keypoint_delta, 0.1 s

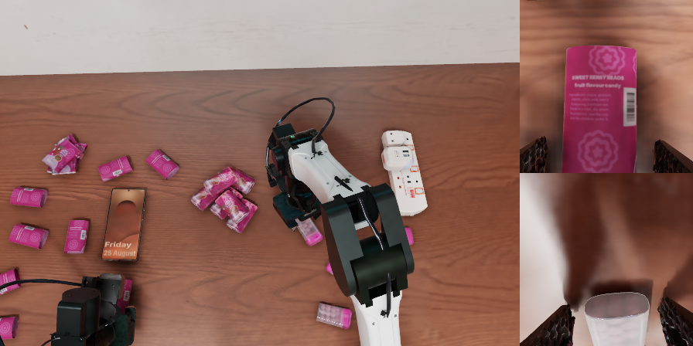R 97 903 301, 11 97 -20, 88 0 48, 55. L -283 903 111, 3 87 49, 100 0 -7, 60. Camera 920, 0 91 42, 100 0 0

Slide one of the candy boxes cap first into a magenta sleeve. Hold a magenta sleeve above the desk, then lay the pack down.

R500500500522500512478500488 L500500500476500502524500498
